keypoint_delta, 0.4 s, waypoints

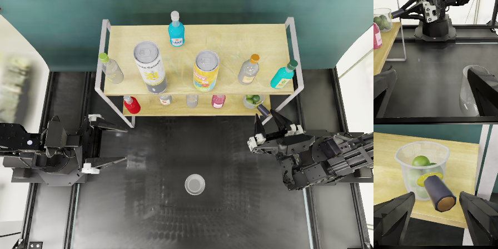R 229 678 218, -24 14 96, 97 0 24, 44. L -182 604 118, 100 5 0, 1 -1 -100, 68. Camera 894, -2 96 27, 100 2 0

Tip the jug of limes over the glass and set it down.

R497504508508501503499500499 L500500500500500500500500500
